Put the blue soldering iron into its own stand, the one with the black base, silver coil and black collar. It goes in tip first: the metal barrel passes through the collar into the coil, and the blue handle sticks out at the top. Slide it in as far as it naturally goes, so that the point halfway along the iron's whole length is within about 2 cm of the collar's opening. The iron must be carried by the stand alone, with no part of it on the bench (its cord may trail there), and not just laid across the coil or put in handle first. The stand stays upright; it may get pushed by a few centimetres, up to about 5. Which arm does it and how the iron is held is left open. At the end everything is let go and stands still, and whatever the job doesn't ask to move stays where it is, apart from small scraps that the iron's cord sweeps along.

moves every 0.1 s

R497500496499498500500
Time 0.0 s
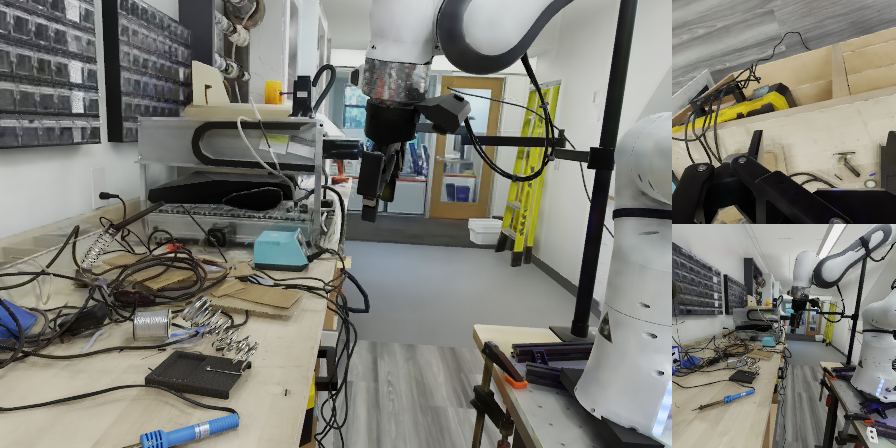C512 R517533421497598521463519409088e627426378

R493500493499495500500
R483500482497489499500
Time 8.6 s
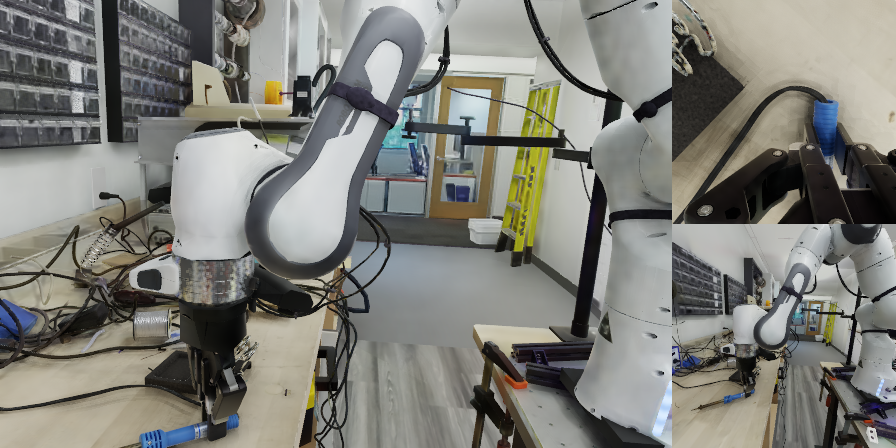C512 R467592372500600500555500417017e548443382

R491452506500491500490
R485440512500478499490
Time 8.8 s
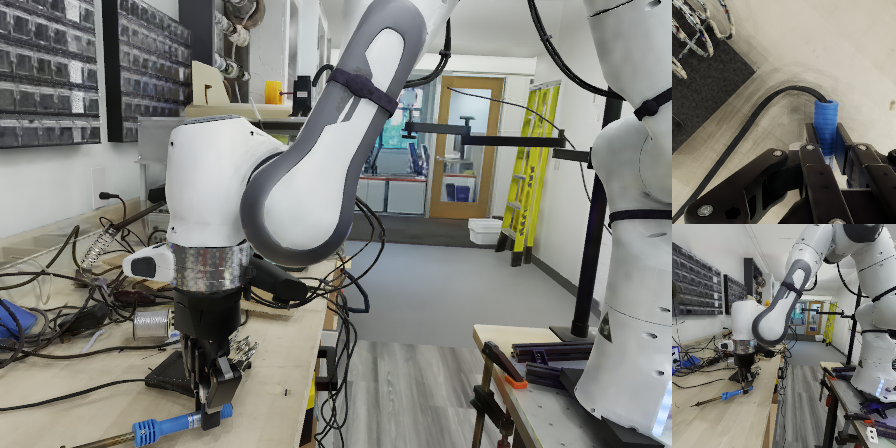C512 R465587373499600500559501419017e550442383

R481435517500467498490
R478440521501458496490
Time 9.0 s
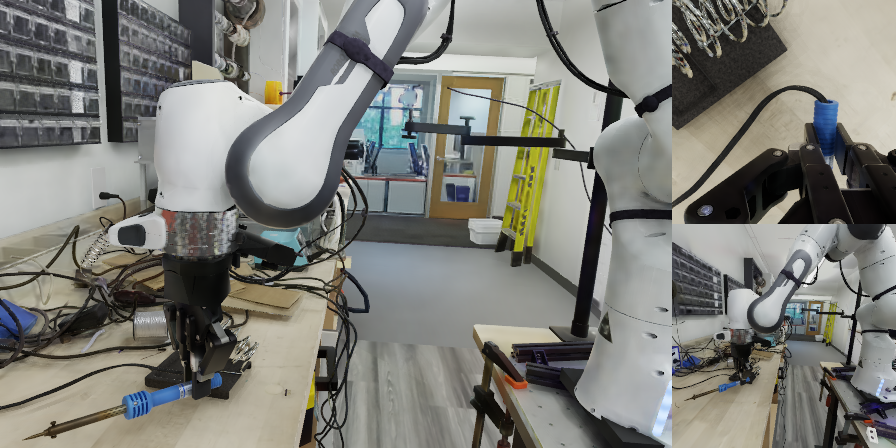C512 R461578375499600501572501430017e553439384

R477447522502454494490
R475453521504453492490
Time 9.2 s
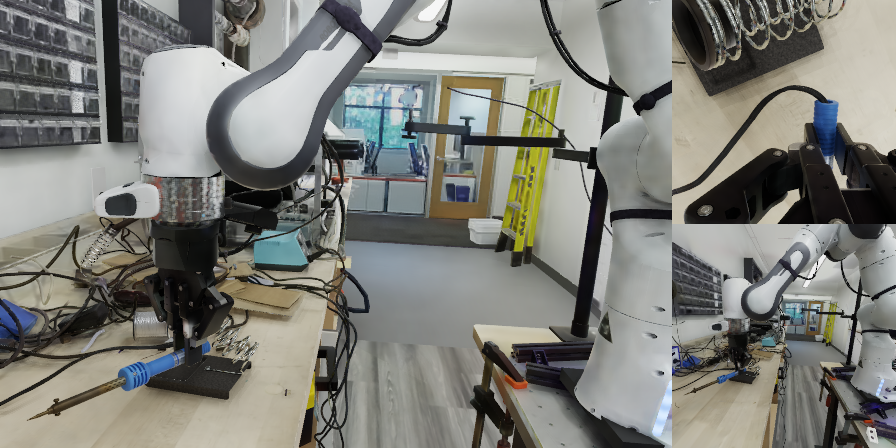C512 R458570379501600503586501448017e555438386

R473457520506453491490
R470459519509454490490
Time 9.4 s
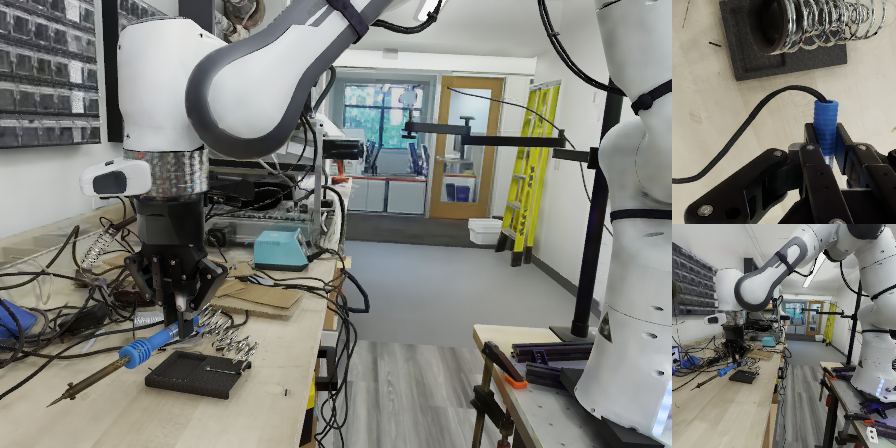C512 R454564383503600508595499470017e554438387

R466462519511454489490
R463465520513455490490
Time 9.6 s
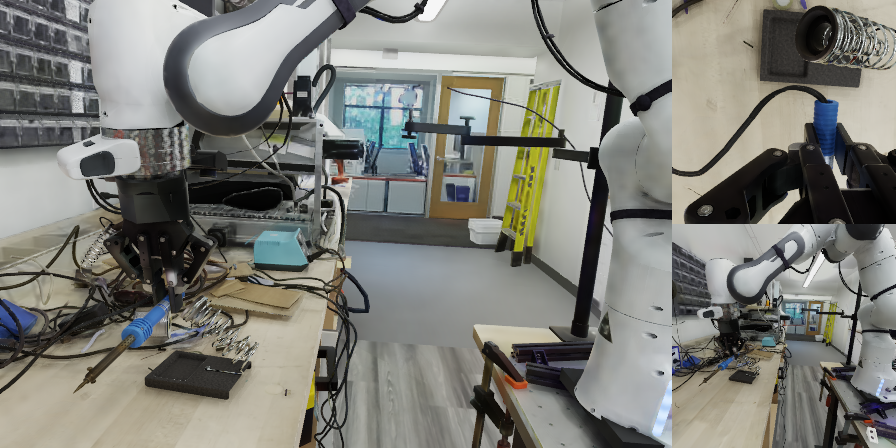C512 R449557386505599516600497492017e553439387

R461466522515456490490
R459467523516457492490
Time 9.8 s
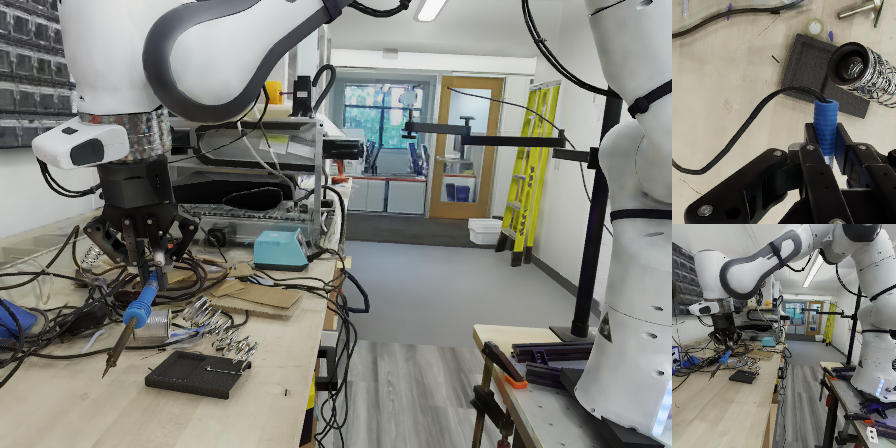C512 R443552390503597526599493514017e551441387

R459467523517457493490
R459467522517457495490
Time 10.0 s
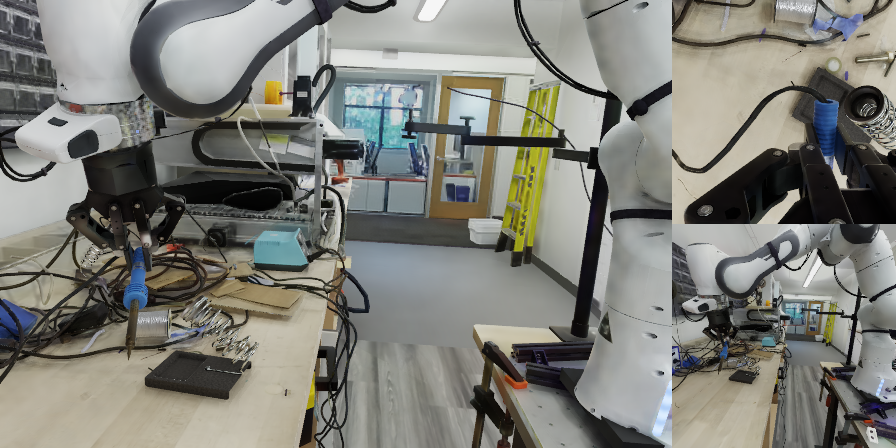C512 R437547394498594535593489534017e549442386

R460467523517457497490
R460468524518458499490
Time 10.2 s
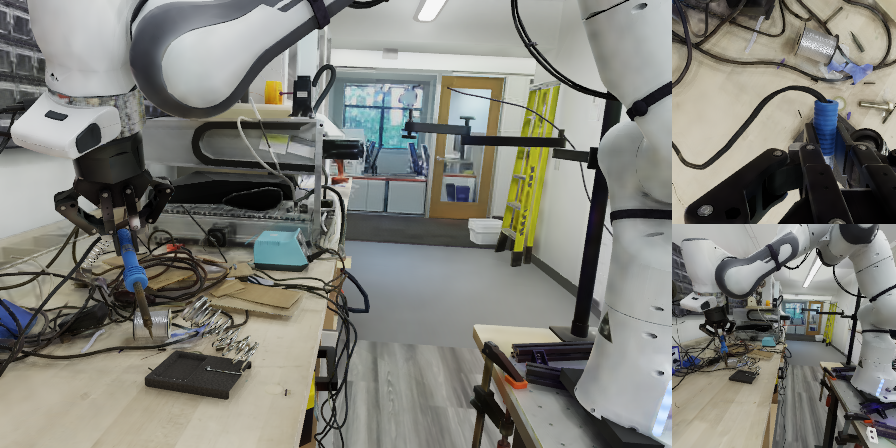C512 R431543398490590543584484552017e549442386

R458469524518457502490
R459471527519459505490
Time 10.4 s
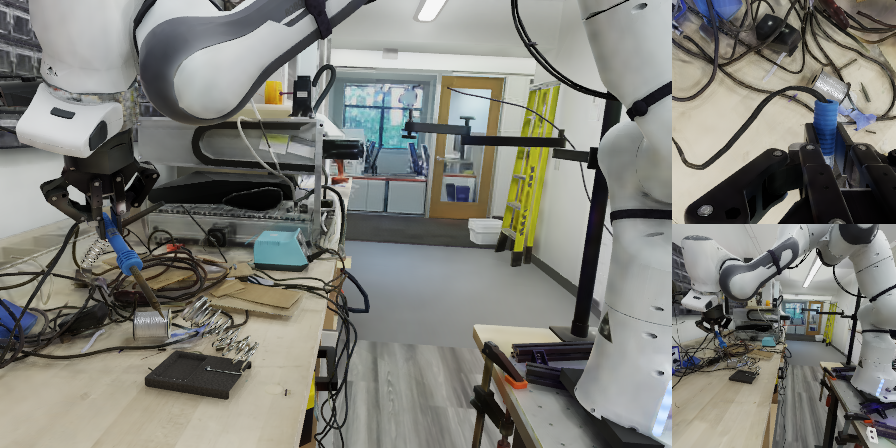C512 R425539401481586548575481564017e549442386

R461472529519460507490
R471481529518466507490
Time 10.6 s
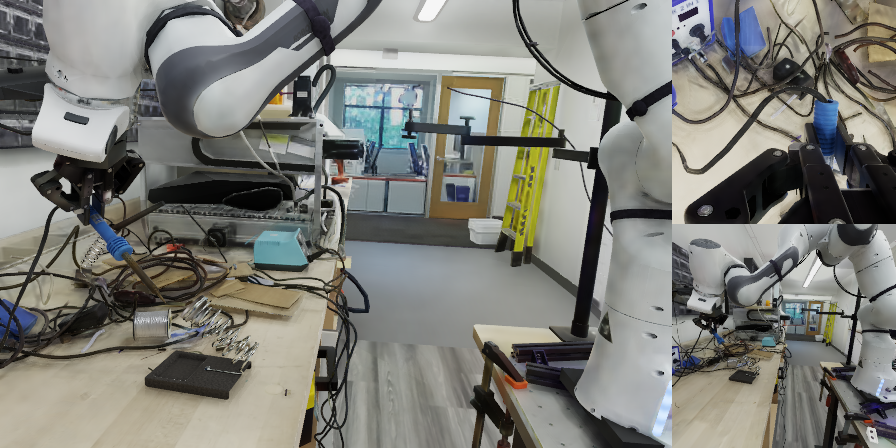C512 R415535406464577552558475577017e549442387

R480489528516472507490
R495499518511482505490
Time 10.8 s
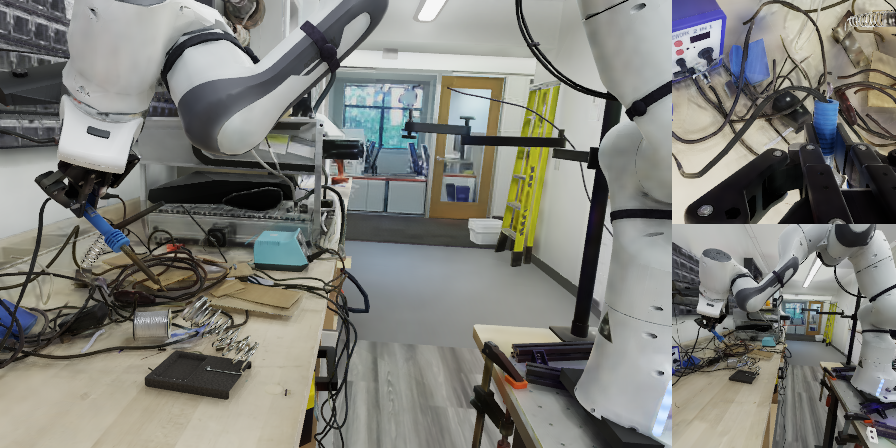C512 R411534411453571553548470582017e549442389

R506506509506490502490
R510505501502496501490
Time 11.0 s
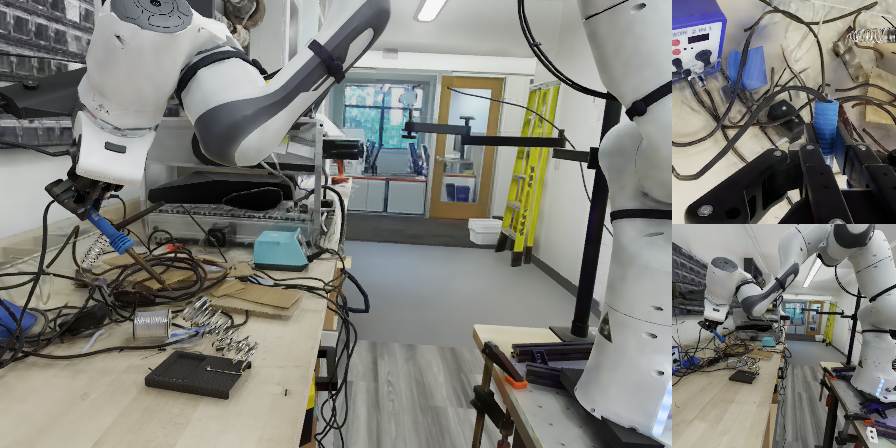C512 R411536413450568553544468584017e549442389

R509500498
R506496498
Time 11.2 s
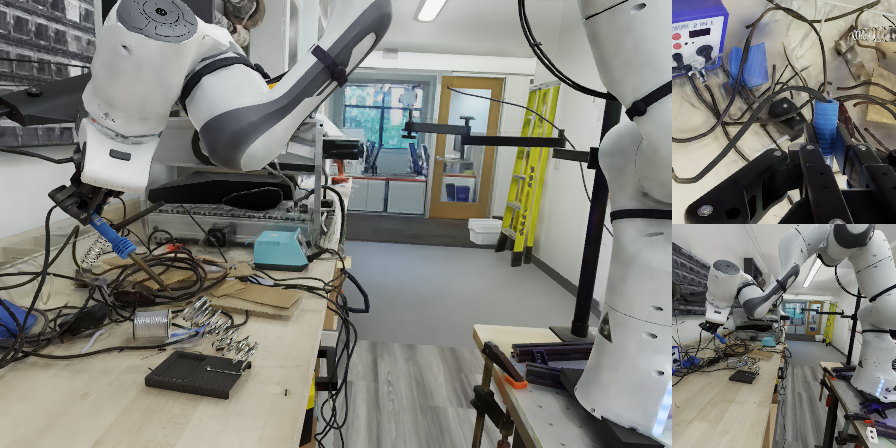C512 R412537412449568553544468584017e549442389

R506493499
R506493499
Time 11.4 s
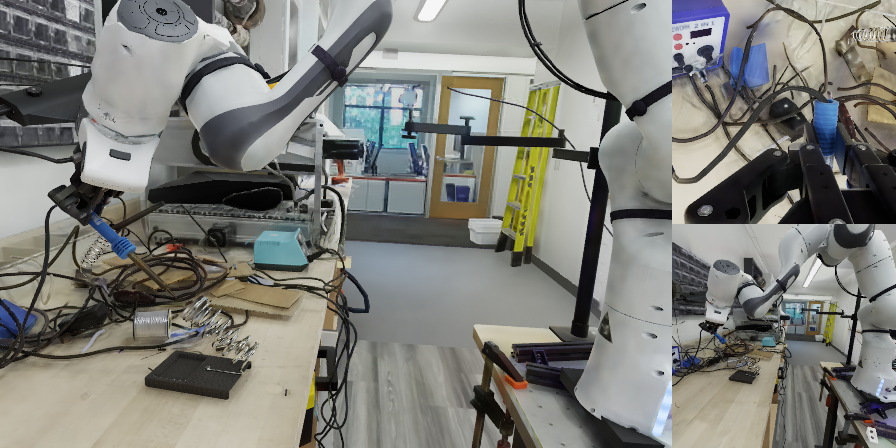C512 R412537412449568553544468584017e549442389

R506494500
R505495500
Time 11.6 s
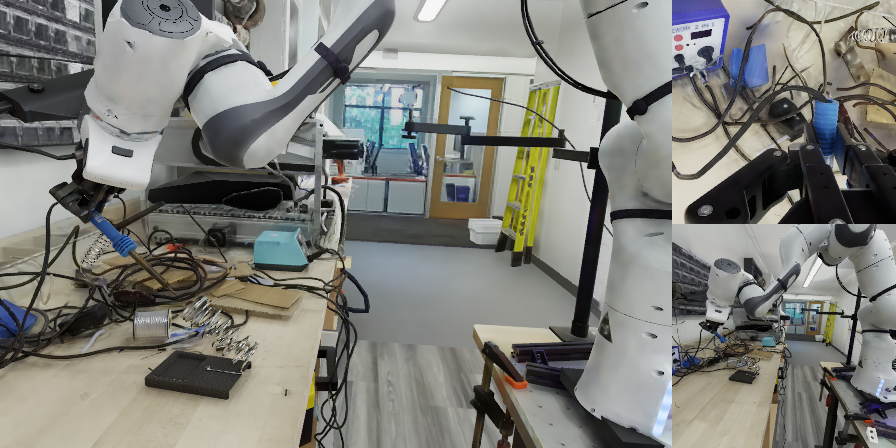C512 R412536412449568552544468584017e550441389

R504498500
hold
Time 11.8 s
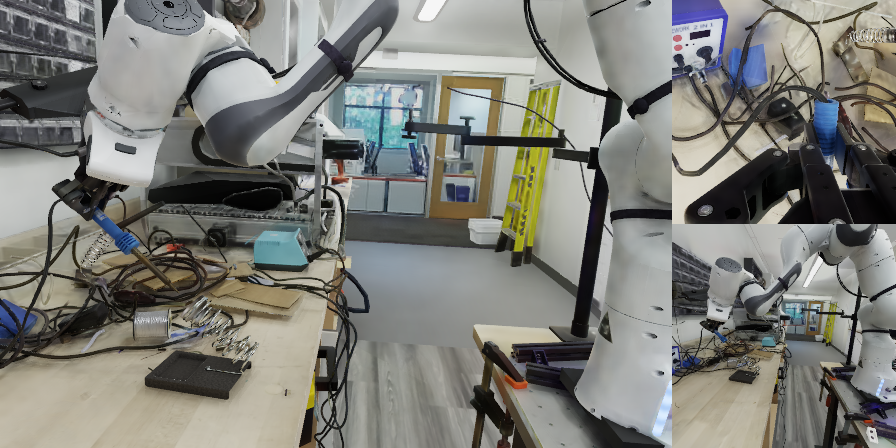C512 R413535412449568552544468584017e551441389

hold
hold
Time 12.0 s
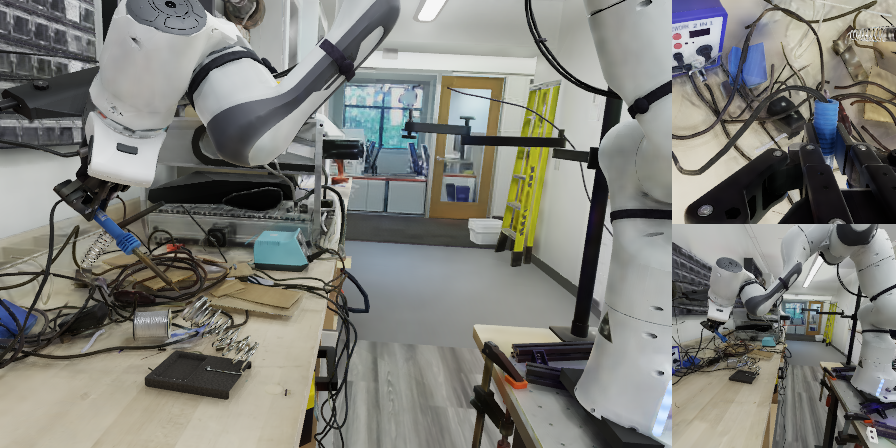C512 R413535412449568552544468584017e551441389

hold
R498500500
R498500500
R498500500
R498500500
R498500500
R498500500
R501502499
R503504499
R508507497
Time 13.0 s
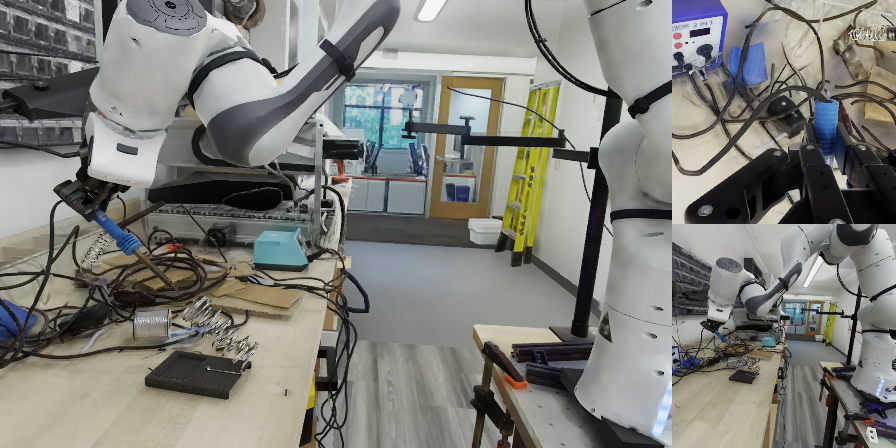C512 R414535412449568552544468584017e551441389

R513509496
R516511496
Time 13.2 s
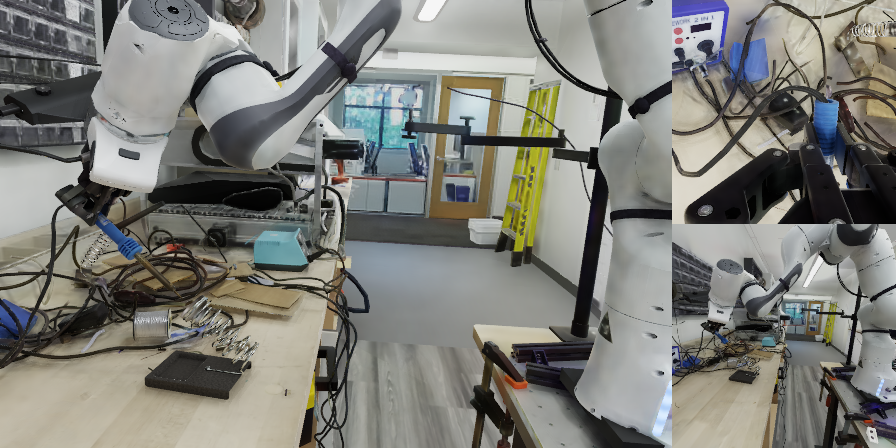C512 R415537411449568552544468584017e551441389

R519511497
R518508498
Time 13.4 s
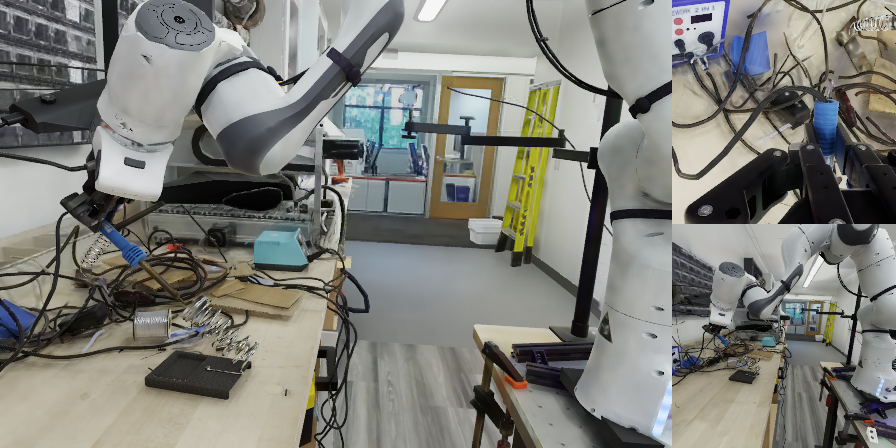C512 R417539411449568552544468584017e551440388

R517506499
R515503499
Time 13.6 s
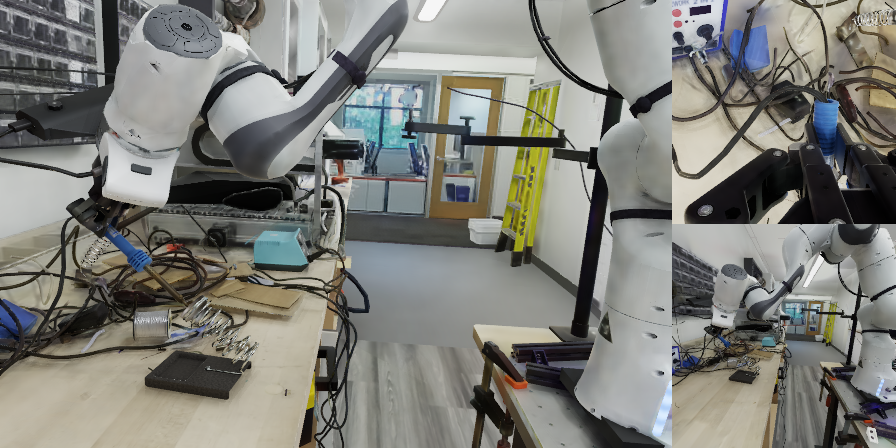C512 R418541410449569552544468584017e552440388

R513502499
R512502499
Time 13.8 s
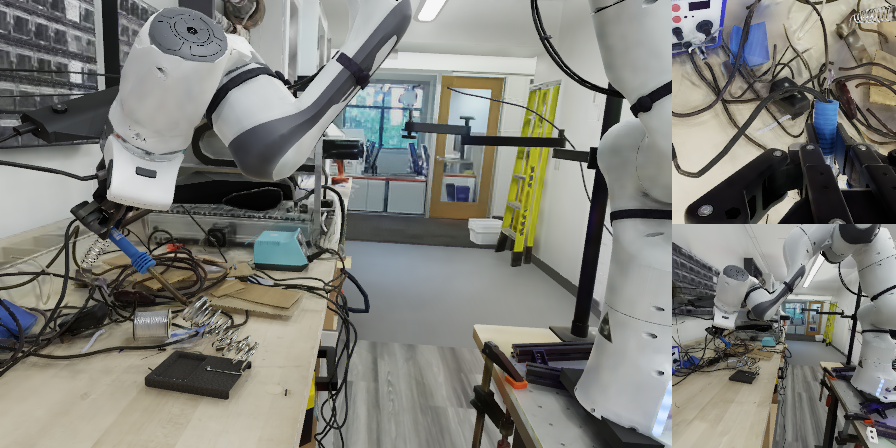C512 R419541410449569552544468584017e552439388

R511502499
R511502499
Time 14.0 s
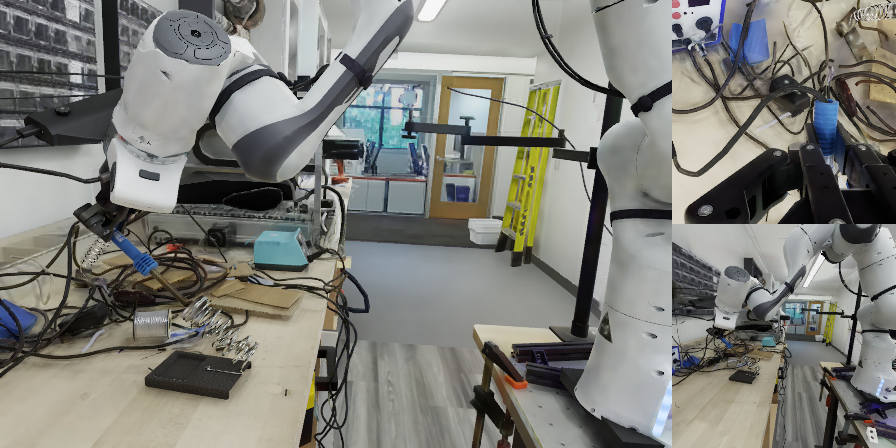C512 R420542410449569552544468584017e553439388

R511502499
R511502499
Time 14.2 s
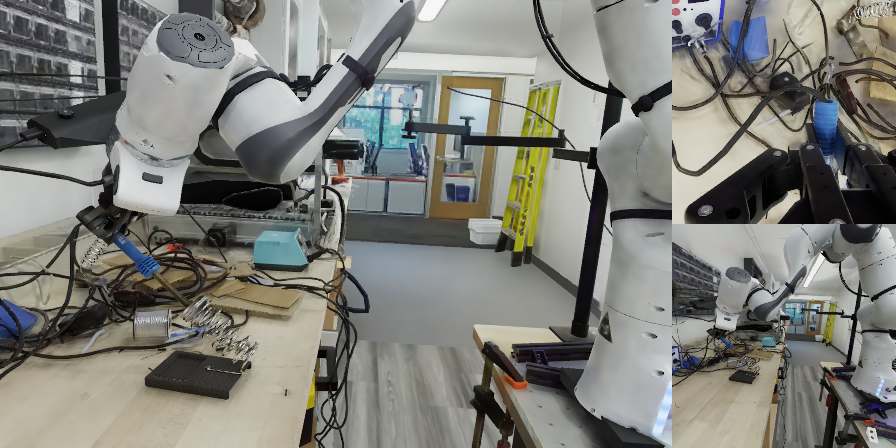C512 R421543410449569552544468584017e553439388

R511501499
R510501499
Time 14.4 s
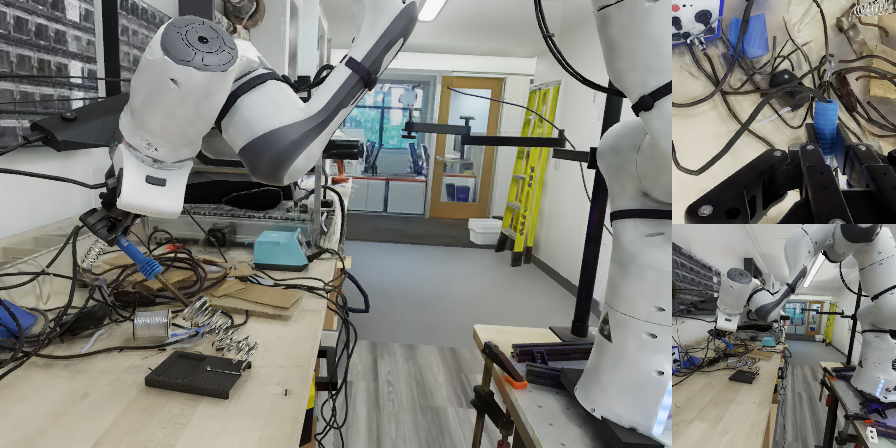C512 R422543410449569552544468584017e553439388

R510501499
R510502499
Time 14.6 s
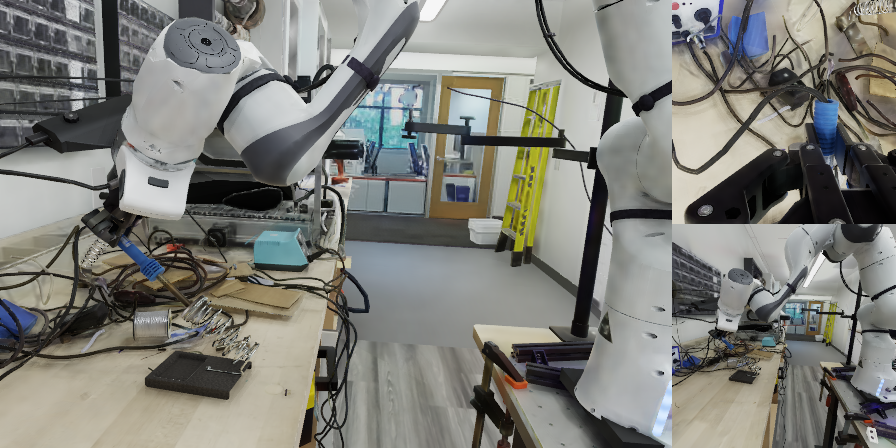C512 R423544410449568552544468584017e554439388

R511503499
R511504499
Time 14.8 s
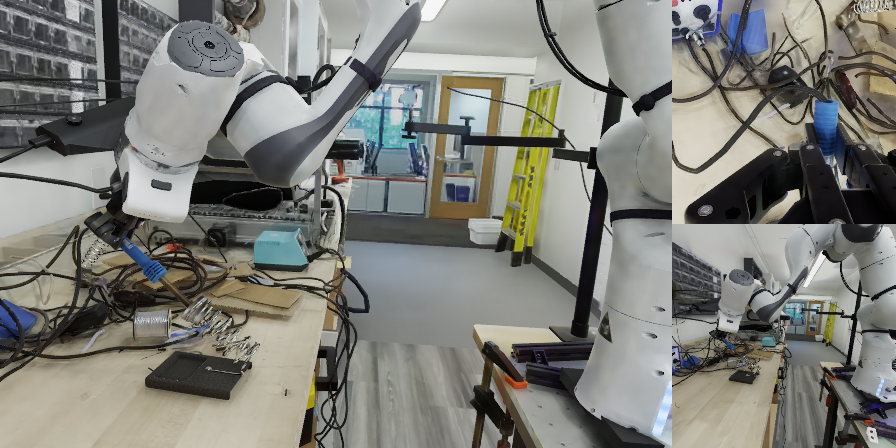C512 R424544410449568552544468584017e554438388

R511504498
R510504498
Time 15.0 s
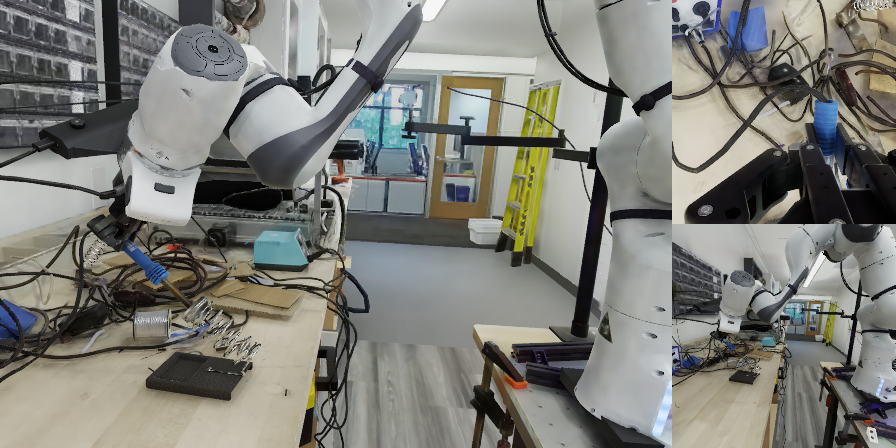C512 R425545409449568552544468584017e554438388

R509504498
R507502499
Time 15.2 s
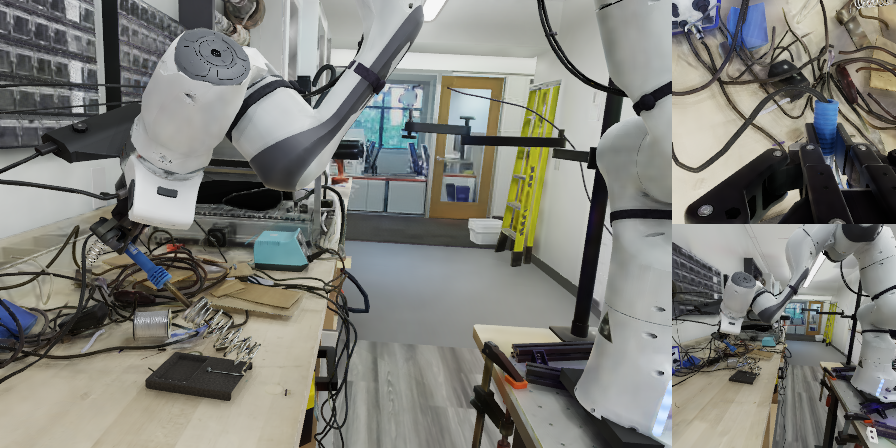C512 R425546409449568552544468584017e554438388

R506500499
R505499499
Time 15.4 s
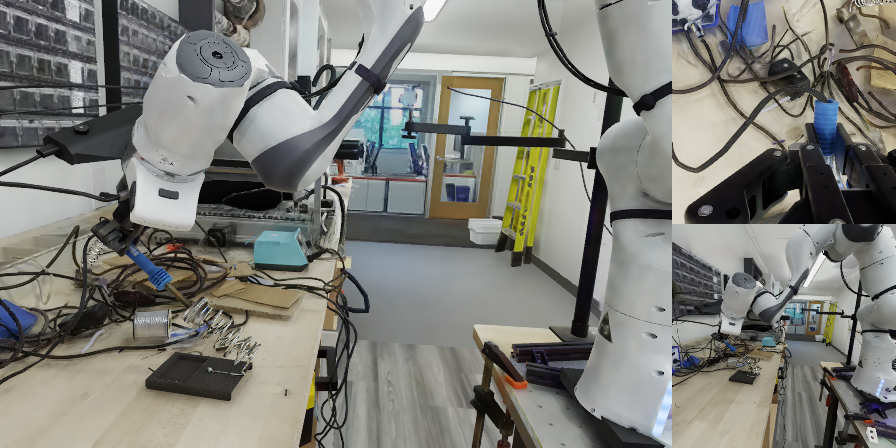C512 R426547409449569552544468584017e554438388

R504498499
R504498499
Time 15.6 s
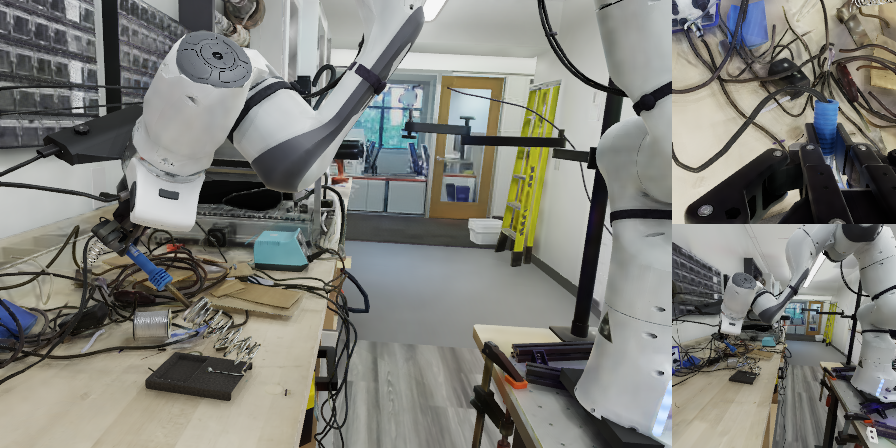C512 R426547409449568552544468584017e554438388

R504498499
R504498500
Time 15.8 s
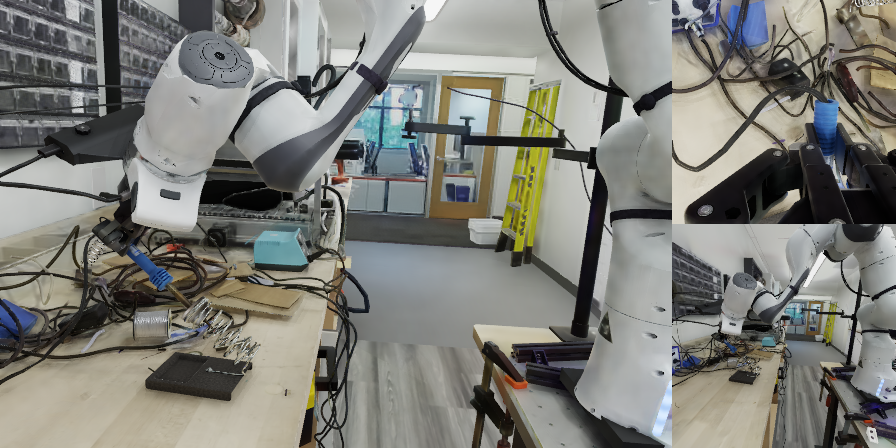C512 R426546409449568552544468584017e554438388

R503498500
R502499500
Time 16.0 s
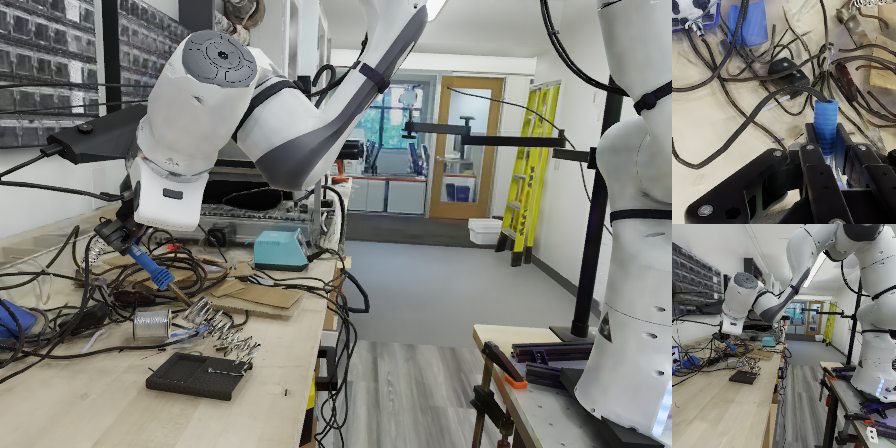C512 R427546409449568552544468584017e555438388

hold
hold
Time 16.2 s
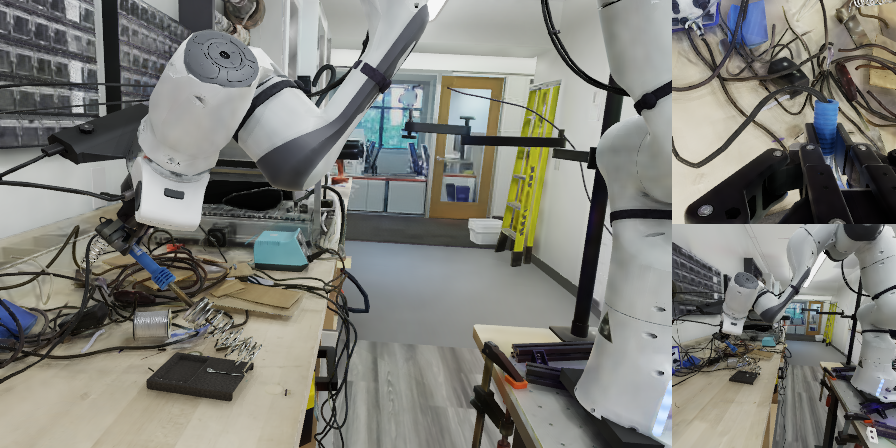C512 R427546409449568552544468584017e555437388

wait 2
R502502500500499499490
R504503498
R509506496500498499490
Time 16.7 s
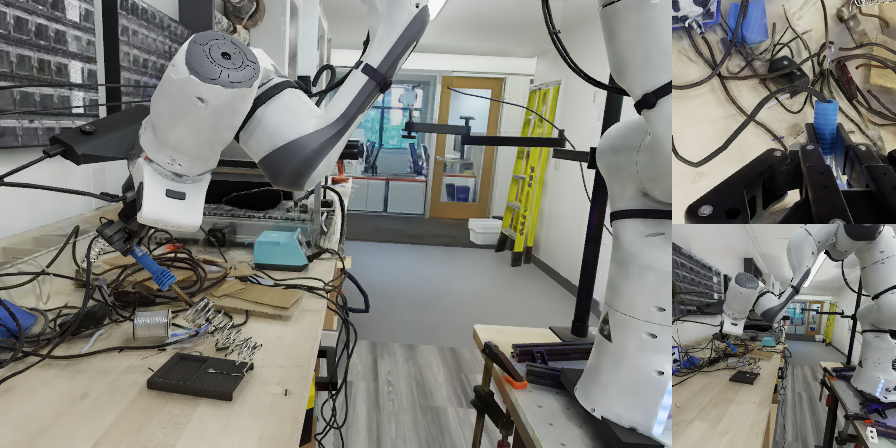C512 R427547409449568552543468584017e555437388

R512507495
R515509495
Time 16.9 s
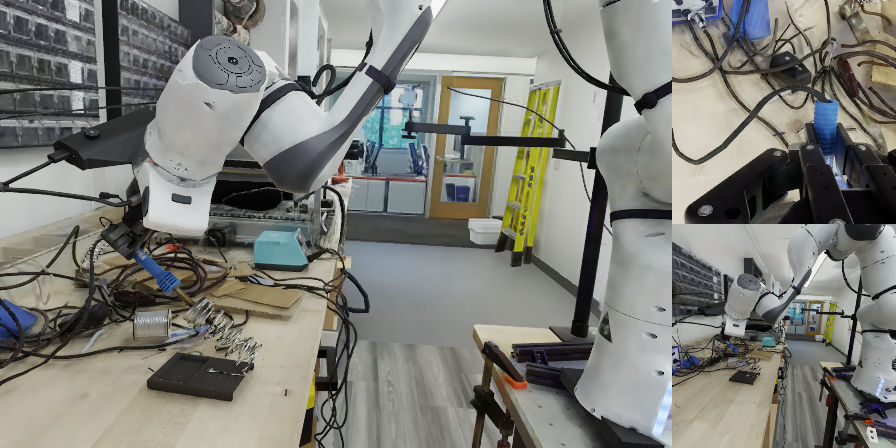C512 R429548408449569552542468585017e556437387

R516510495
R515509496
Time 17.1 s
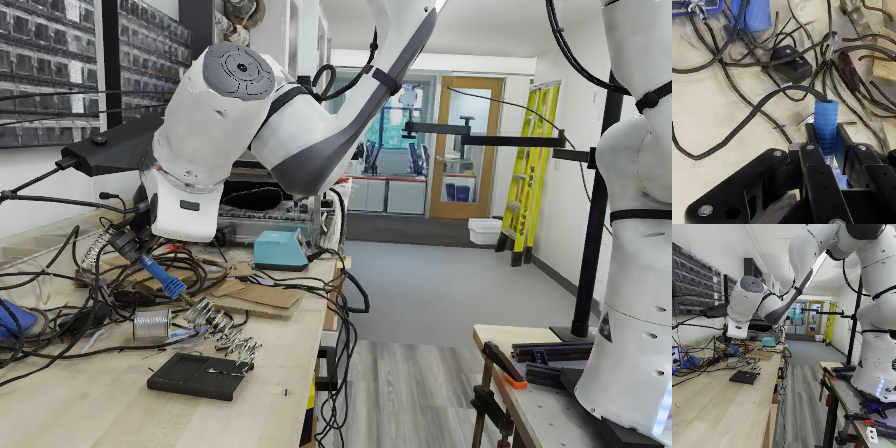C512 R431549407449569552542468585017e556437387

R513508497
R511507498
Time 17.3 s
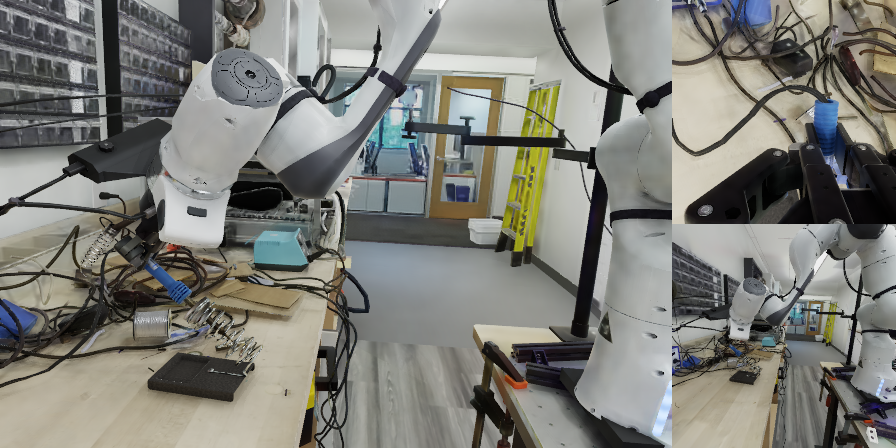C512 R433551407449569552542468585017e557436387

R510506499
R509506499
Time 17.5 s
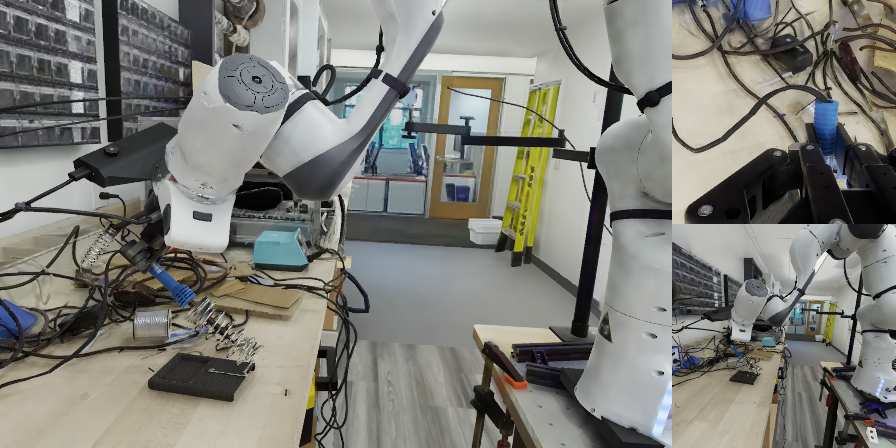C512 R435552407449569552542468585017e557436387

R508506499
R507506499
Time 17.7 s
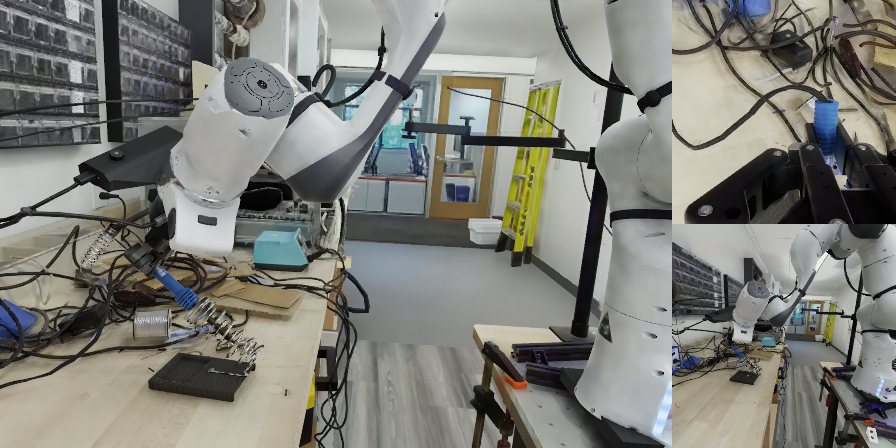C512 R436553407449569552542468585017e557436387

R505507499
R503505499
